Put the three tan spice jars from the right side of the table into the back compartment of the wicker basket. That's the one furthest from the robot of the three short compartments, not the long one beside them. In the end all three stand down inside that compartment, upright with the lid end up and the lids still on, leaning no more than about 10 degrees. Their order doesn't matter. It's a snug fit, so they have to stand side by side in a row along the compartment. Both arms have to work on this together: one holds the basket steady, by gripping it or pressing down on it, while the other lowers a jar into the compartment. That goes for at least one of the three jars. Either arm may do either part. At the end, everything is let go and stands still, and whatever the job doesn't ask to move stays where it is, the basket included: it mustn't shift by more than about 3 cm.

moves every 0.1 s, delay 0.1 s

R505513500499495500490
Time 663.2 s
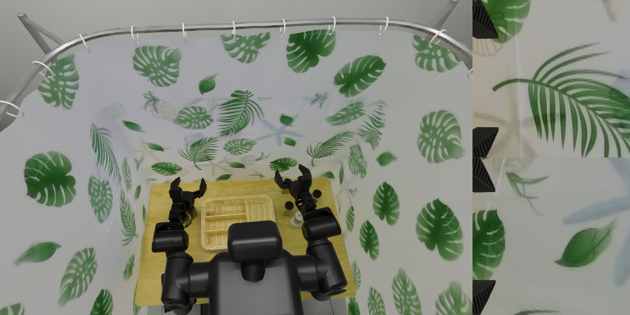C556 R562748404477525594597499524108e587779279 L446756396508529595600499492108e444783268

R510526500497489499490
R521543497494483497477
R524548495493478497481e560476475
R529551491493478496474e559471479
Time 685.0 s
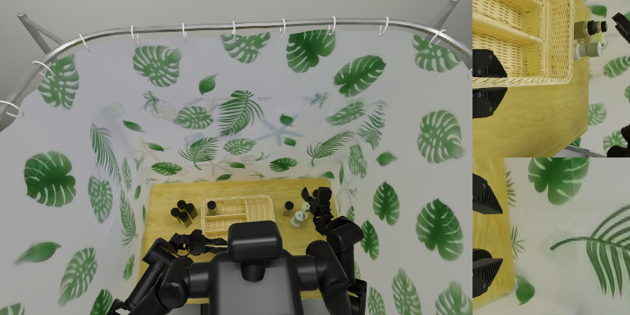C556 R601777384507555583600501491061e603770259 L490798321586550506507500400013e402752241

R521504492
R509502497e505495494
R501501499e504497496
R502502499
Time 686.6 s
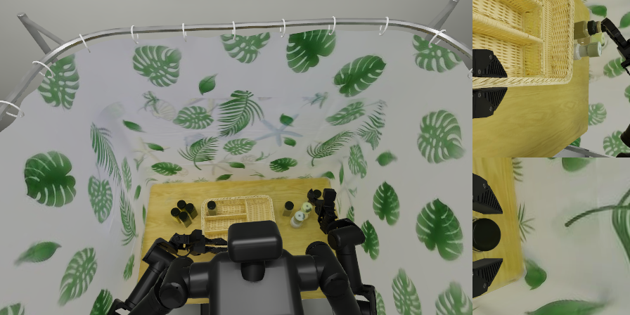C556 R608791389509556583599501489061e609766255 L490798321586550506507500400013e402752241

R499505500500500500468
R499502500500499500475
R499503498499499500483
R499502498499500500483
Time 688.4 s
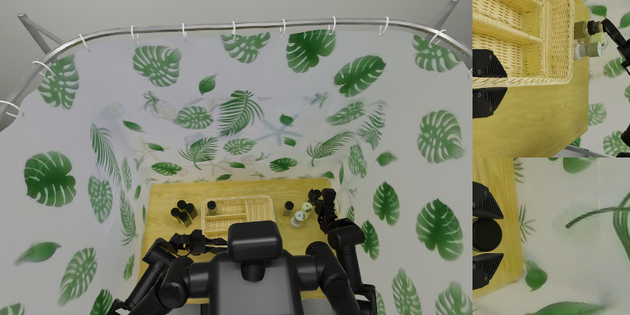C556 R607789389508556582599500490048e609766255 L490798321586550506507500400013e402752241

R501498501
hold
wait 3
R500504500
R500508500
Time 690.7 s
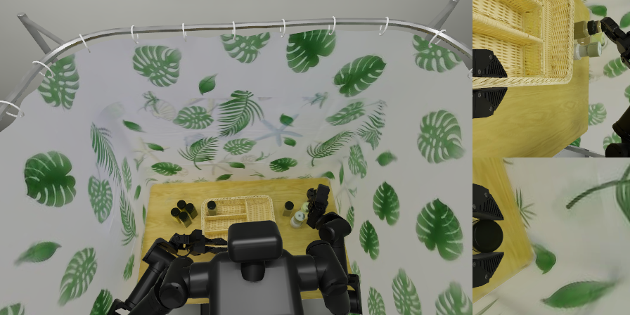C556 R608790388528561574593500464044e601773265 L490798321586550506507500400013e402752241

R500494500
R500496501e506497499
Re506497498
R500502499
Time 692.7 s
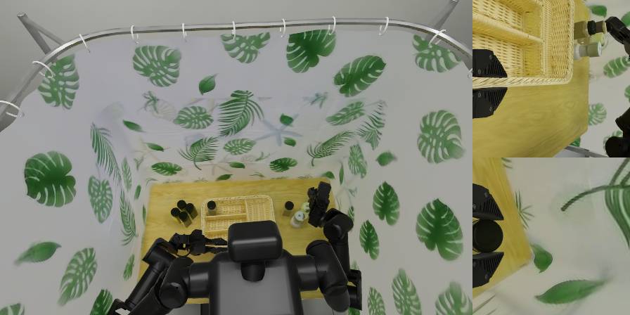C556 R607781387528563573593500465044e604773273 L490798321586550506507500400013e402752241

R479449515504498499490e521492544
R462465522503496499490e523487539
R440487523500488499490
R433494527500483500490
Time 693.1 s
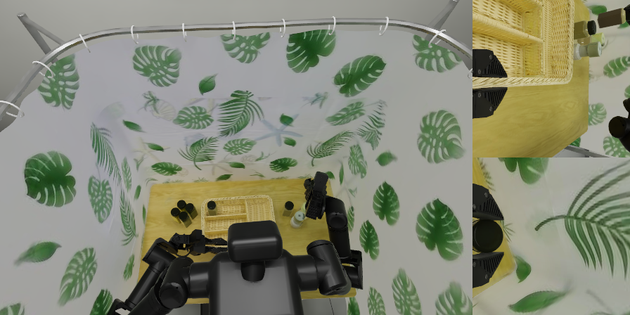C556 R596767392525561575595500468044e608771287 L490798321586550506507500400013e402752241

R431497524501482500490e502493533
R430497521501482500490e502491533
R430498510500482499490
R429497504501482499490
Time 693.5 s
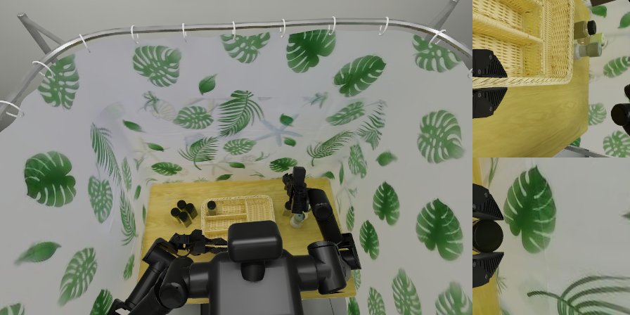C556 R568767400506561579600501492044e607769300 L490798321586550506507500400013e402752241

R429497493501482500490
R429498485500482500490e491498518
R433498475500482500490e495497514
R436497469501482499490
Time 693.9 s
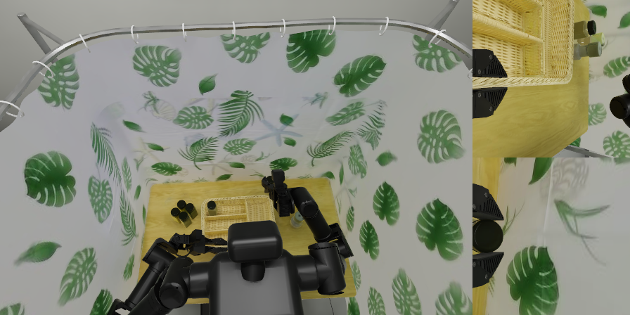C556 R540767395486561578599501517044e601769308 L490798321586550506507500400013e402752241

R437497466501482500490
R436497465501481500490
R436497467501482500490e484498517
R434498469501482500490e482496521
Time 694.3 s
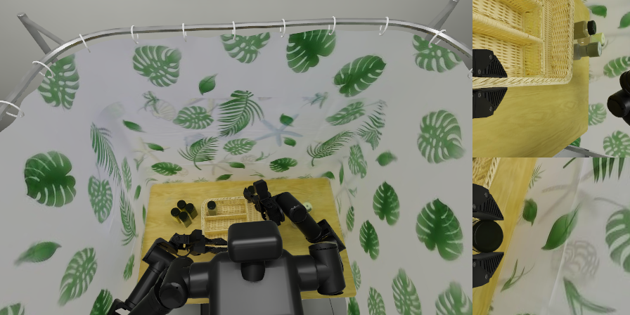C556 R515767381467561572591500541044e594770312 L490798321586550506507500400013e402752241

R434501480501487500490
R435504490501491500490
R449520495500495500490e475502506
R464534497e491504495
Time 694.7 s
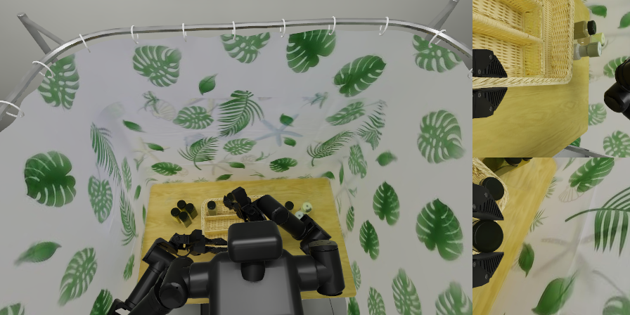C556 R487770374455560566583501555044e584771317 L490798321586550506507500400013e402752241

R484541498
R494540495
R501531497
R501523498
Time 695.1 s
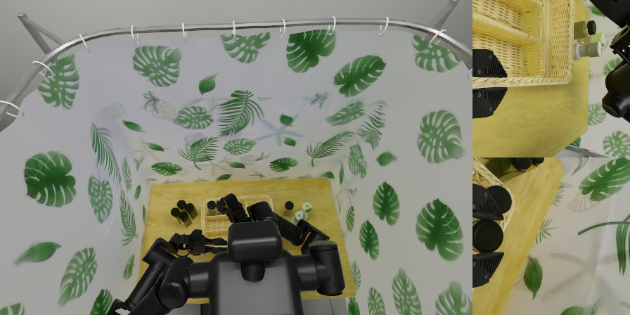C556 R483785373455560566583500556044e584772314 L490798321586550506507500400013e402752241

R501511499
R501504499
hold
hold
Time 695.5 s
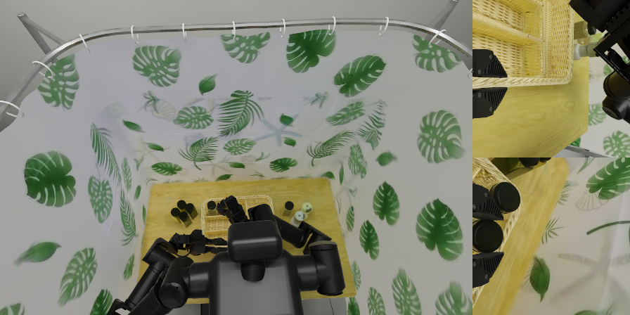C556 R483787374455560566583501556044e586773312 L490798321586550506507500400013e402752241

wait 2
R500501499500500500519
R500501499500500500519
R502489497500500500515
R503477495500500500506
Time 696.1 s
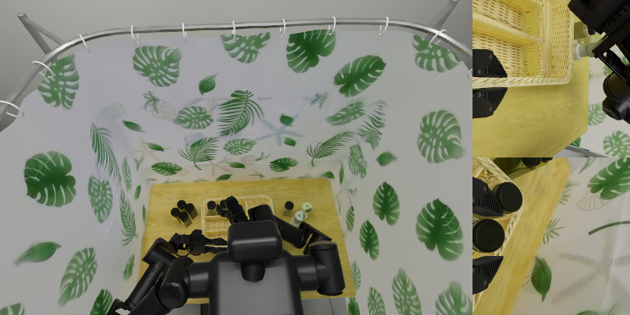C556 R484788373456561566583500556058e586773312 L490798321586550506507500400013e402752241

R507462495501501501500
R511454496501503501500
R522463507500506500500
R531476517499508500500e510488518
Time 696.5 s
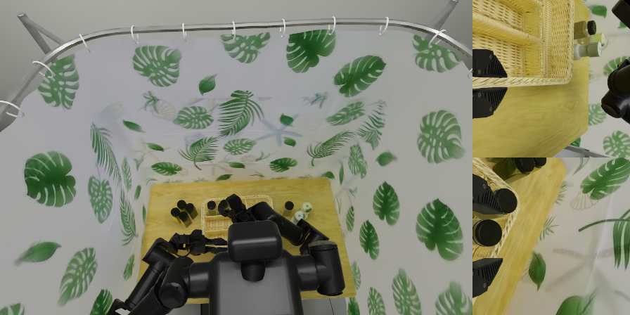C556 R489774370459563566585501553061e587769318 L490798321586550506507500400013e402752241

R545483527497512498500e552456546
R553484532497515497500
R560486531499515495500
R559490522499514496500
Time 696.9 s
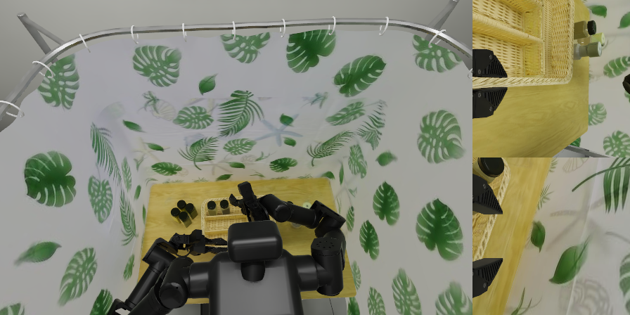C556 R509770380473568568594502535061e603752329 L490798321586550506507500400013e402752241

R560496509497514498500
R563501499496514498500
R562506489496514498500
R561508483496515498500
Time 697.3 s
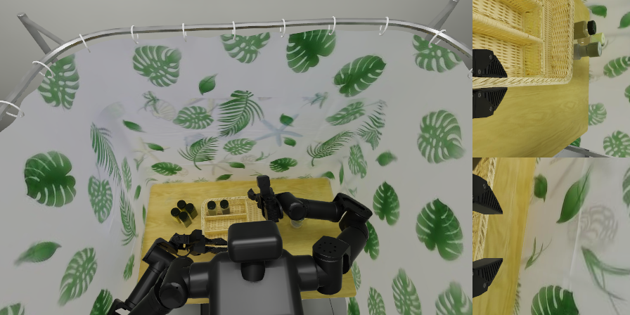C556 R534771381489573568599501515061e622736327 L490798321586550506507500400013e402752241

R558511477495515499500
R557512475495515499500
R551513474495512500500
R545514474496510500500
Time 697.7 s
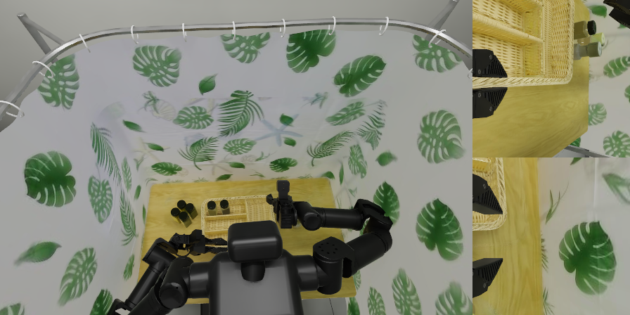C556 R554775374502577564600501497061e635725317 L490798321586550506507500400013e402752241

R535511479498506500500
R527510481
R515505490
R505502495
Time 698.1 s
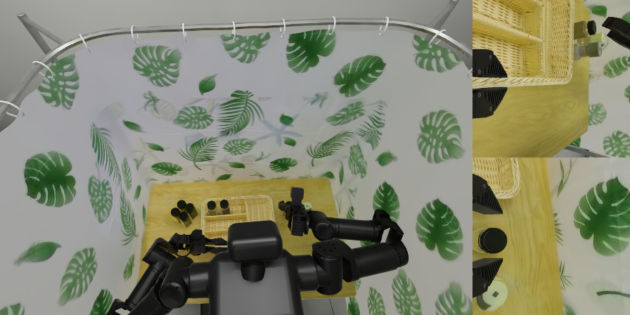C556 R567779366506578562599500490061e643717304 L490798321586550506507500400013e402752241

R499499500
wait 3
R499499500
R499499500
hold
hold
R500509510500500500496
R502520519
R504529518
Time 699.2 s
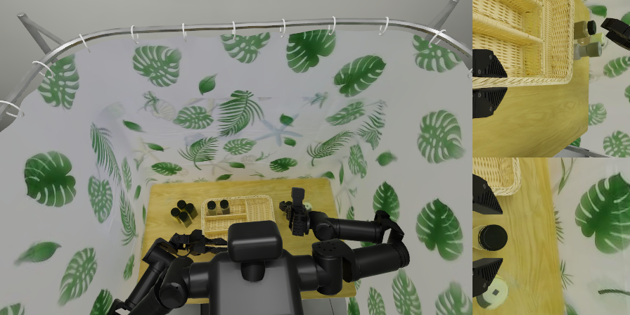C556 R568781368506578562599501490060e643717303 L490798321586550506507500400013e402752241

R504532512
R502528505
R501521501
R500511499499501500472
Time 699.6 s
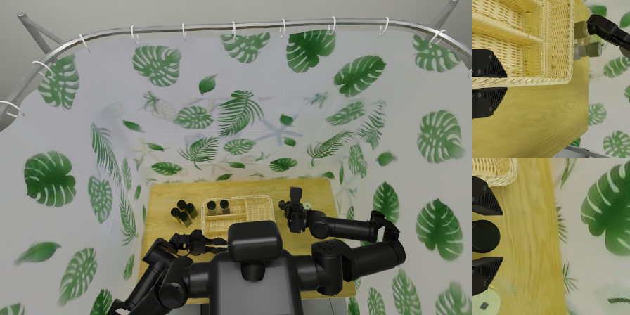C556 R569791373506578562599500490058e642721305 L490798321586550506507500400013e402752241

R501505499499500500472
R501502500499500500479
R501501500500500499487
R501501500500500499487
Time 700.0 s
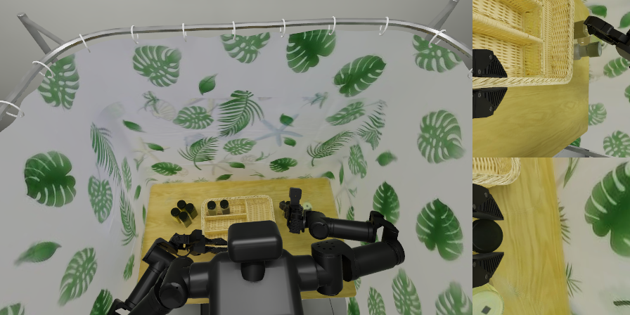C556 R568793373506579561599501490044e641722305 L490798321586550506507500400013e402752241

R501500500499500500487
R501494500
R501489500
R500490502
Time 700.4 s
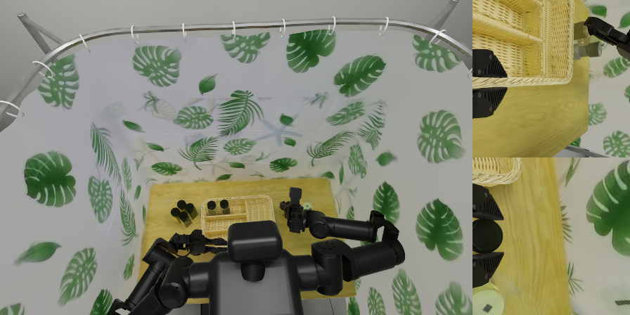C556 R569792372506580560599500489044e641721305 L490798321586550506507500400013e402752241

R500494503
R501497502
R500498501
R500498502
R500498502
R500498501
R500498501
R500498502
R500498502
R500498502
R500498502
R500498502
R500485502
R500472501
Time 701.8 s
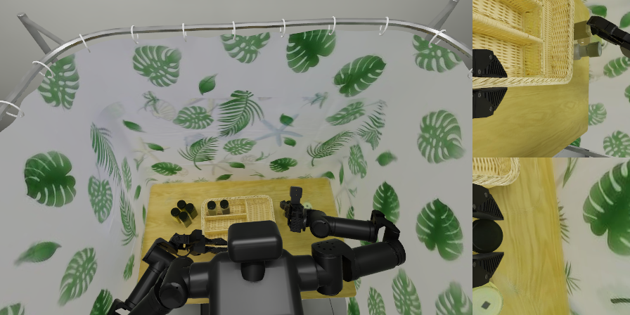C556 R569790372506580559599500489044e642719305 L490798321586550506507500400013e402752241

R498454504
R496444506
R479450519503497500490
R463462529504494500490
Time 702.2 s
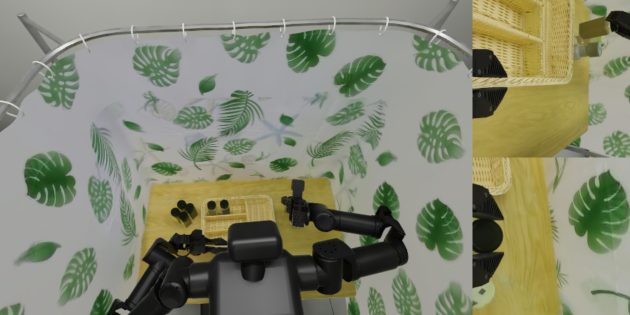C556 R567774373507581559599499490044e641716308 L490798321586550506507500400013e402752241

R445479532502488501490
R438489533502485501490
R433493522501485501490
R430495510500485500490
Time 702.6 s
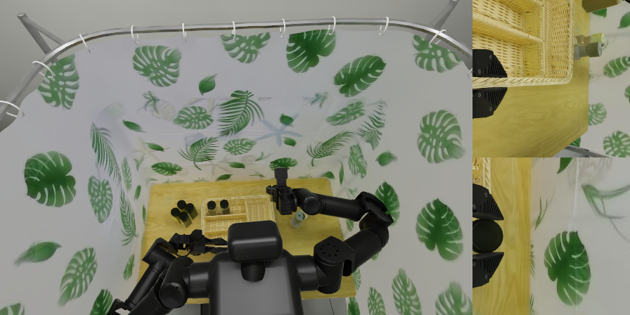C556 R543766385495579561600500509044e627725328 L490798321586550506507500400013e402752241

R429495496500484500490e458499542
R431494488501483500490
R436494483500484500490
R440495482500486500490
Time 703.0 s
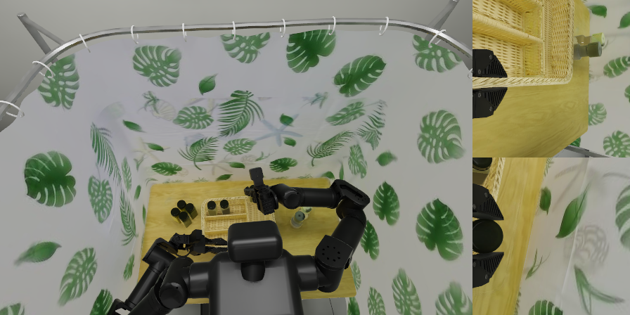C556 R518765381482579559596500529044e612726341 L490798321586550506507500400013e402752241

R453506486500491500490e467493520
R464516489500494500490e474496514
R483535494
R495549497
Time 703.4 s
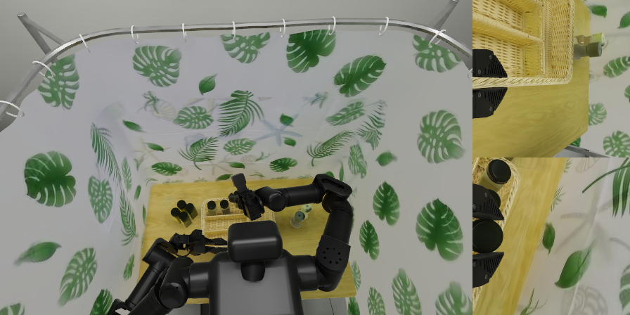C556 R500768376474579556591501540044e600726348 L490798321586550506507500400013e402752241

R503552497
R504546497
R502532499e501506497
R502525498e500501499
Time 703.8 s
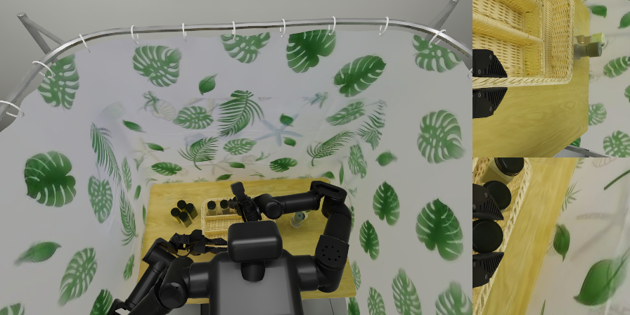C556 R500785375474579556591501541044e600733345 L490798321586550506507500400013e402752241

R502511500
R501504500
R501501501
hold
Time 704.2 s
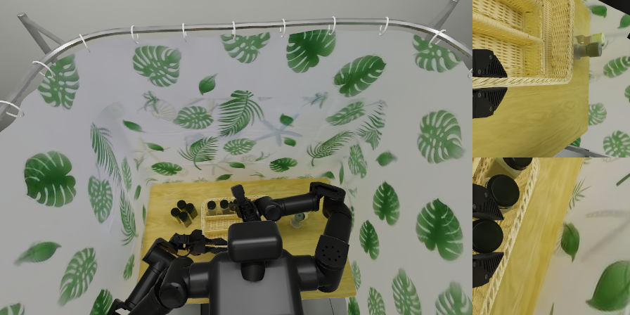C556 R500789375475579556591501541044e600733345 L490798321586550506507500400013e402752241

R500500500500500500514 L500500500500500500532
R500500500500500500512 L500500500500500500532
R503489495500500500510 L499491500500500500526
R506478489 L499482500500500500510
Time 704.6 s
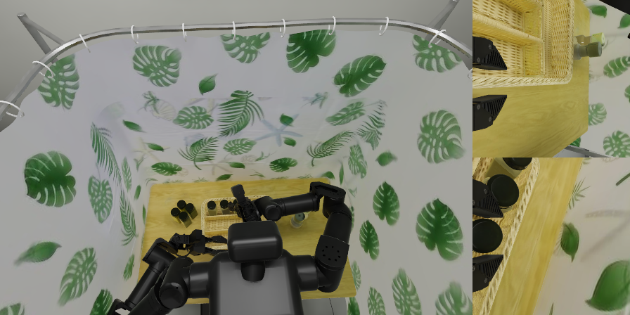C556 R500789375475579555591500541053e601733345 L490798321586550506507500400038e402752240

R512468490503500501500 L495471499
R519465493505500502500e521478497 L491465499
R531469503507500503500e536475488 L484465500
R539474512509500503500 L479467500
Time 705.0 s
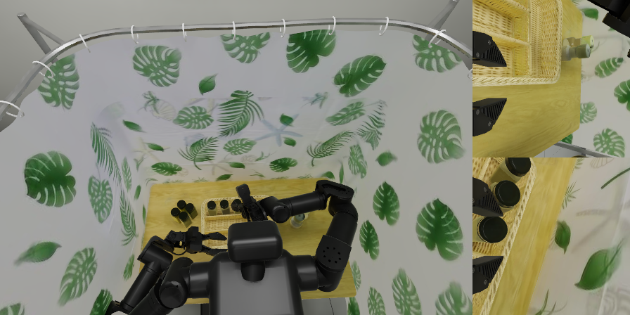C556 R508775372472575560591501541055e609726343 L487784320587549505506500400043e401749238

R538483513507501502500 L480474500
R532486511504501502500 L483480500
R518492507 L490490500
R507497503 L496497501
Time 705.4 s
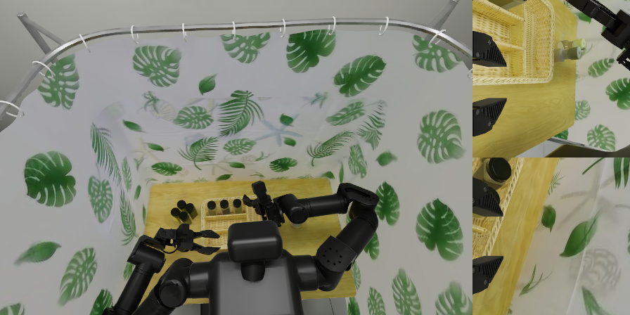C556 R520769377471570566592501540055e622721335 L480776320586550506507500400043e401747235

hold
hold
hold
hold
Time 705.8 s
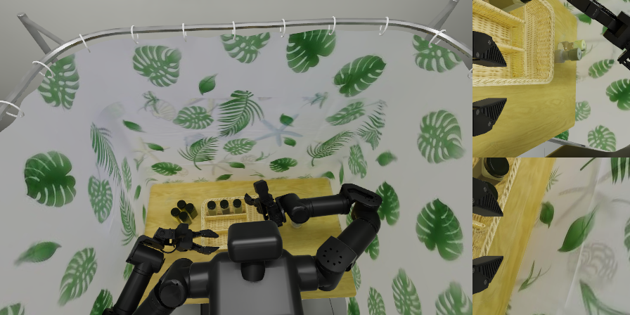C556 R520769377471570566592501540055e623720334 L480776320586550506507500400043e401746235

hold
hold
hold
hold
